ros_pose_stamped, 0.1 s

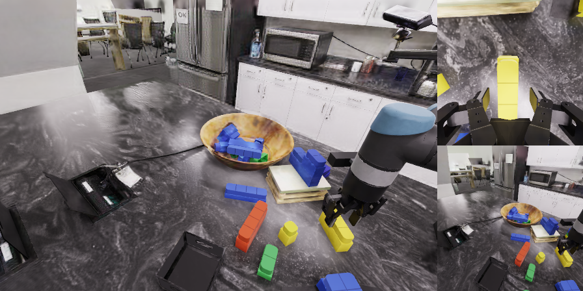R 309 130 65, 0 1 -100, -80 -60 0, 55. Camera 416 580 509, 41 -71 -57, -85 -53 4
pose: {position: {x: 0.3091, y: 0.1295, z: 0.0646}, orientation: {x: -0.894, y: 0.448, z: 0.003, w: 0.003}}
gripper: {position: 0.0550}

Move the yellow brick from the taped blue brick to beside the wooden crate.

pose: {position: {x: 0.3102, y: 0.1294, z: 0.0908}, orientation: {x: -0.894, y: 0.448, z: 0.000, w: 0.003}}
gripper: {position: 0.0548}
